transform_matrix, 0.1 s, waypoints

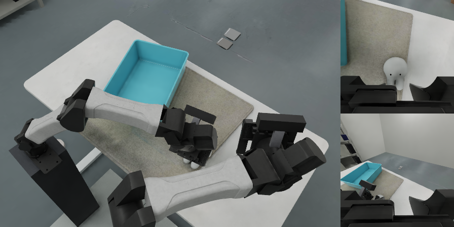R 401 -311 258, 73 61 -32, 64 -77 -1, 73. L 327 -171 50, 52 0 -85, 21 -97 13, 73. Camera -45 -425 932, 41 40 -82, 69 -72 0
right matrix: 0.252 0.638 0.728 0.401 0.192 -0.770 0.608 -0.311 0.948 -0.014 -0.317 0.258; gripper: 0.073
left matrix: 0.827 0.208 0.523 0.327 0.243 -0.970 0.000 -0.171 0.507 0.127 -0.852 0.050; gripper: 0.073

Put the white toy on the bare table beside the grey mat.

right matrix: 0.254 0.639 0.726 0.400 0.193 -0.769 0.610 -0.311 0.948 -0.015 -0.319 0.258
left matrix: 0.841 0.200 0.502 0.332 0.219 -0.976 0.022 -0.169 0.495 0.091 -0.864 0.028
